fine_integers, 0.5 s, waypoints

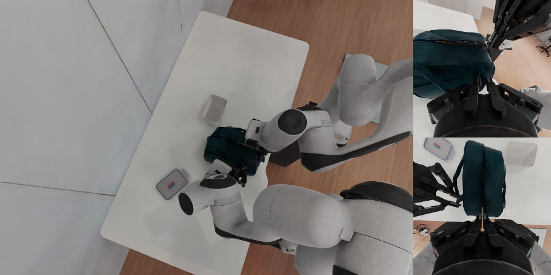R 234 21 194, 7 0 -100, 3 -100 0, 3. L 275 107 142, -40 -60 -69, -91 26 31, 15. Camera 339 310 1171, 10 -26 -96, -94 -34 0
23407,2091,19432,-31389,-539,-1117,309,27548,10732,14196,15319,-17775,2668,1458

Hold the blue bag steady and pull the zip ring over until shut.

28976,2701,21508,-31401,-695,703,0,27548,10717,12033,15572,-17717,2415,5
